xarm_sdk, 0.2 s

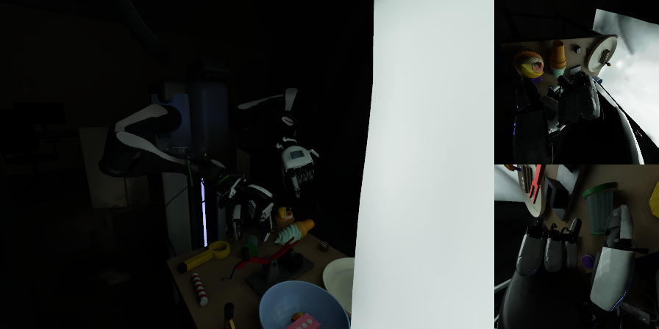R 337 -8 47, 19 -14 -97, -62 -79 -1, 52, tips 48 110 64, 49 34 70, 27 74 -2, 39 71 -18, 48 69 -36. L 302 184 131, -10 -30 -95, 95 -31 0, 36, tips 32 -110 65, 36 -40 73, 25 -74 9, 40 -72 -4, 57 -69 -15. Camera 821 -345 411, -81 53 -25, 55 84 0
right.set_servo_cartesian([337.2, -8.1, 47.4, -179.7, -13.6, -38.2])
right.set_gripper_position(465)
right.move_thumb(47.8, 110.4, 63.6)
right.move_index(49.5, 33.5, 70.4)
right.move_middle(27.3, 73.7, -2.4)
right.move_ring(39.2, 71.3, -17.9)
right.move_little(47.9, 68.7, -36.1)
left.set_servo_cartesian([301.9, 183.5, 130.7, -179.8, 18.2, 71.8])
left.set_gripper_position(302)
left.move_thumb(32.4, -109.9, 64.9)
left.move_index(36.0, -40.1, 72.6)
left.move_middle(25.2, -74.0, 8.7)
left.move_ring(40.5, -72.4, -4.3)
left.move_little(56.9, -69.2, -15.4)

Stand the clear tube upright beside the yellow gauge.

right.set_servo_cartesian([328.3, -0.1, 44.5, -179.7, -21.7, -38.1])
right.set_gripper_position(517)
right.move_thumb(47.8, 110.0, 63.6)
right.move_index(49.6, 34.1, 70.2)
right.move_little(47.8, 68.7, -36.2)
left.set_servo_cartesian([302.1, 183.5, 130.7, -179.8, 18.3, 71.8])
left.set_gripper_position(357)
left.move_thumb(32.4, -109.1, 64.8)
left.move_index(36.1, -40.9, 72.4)
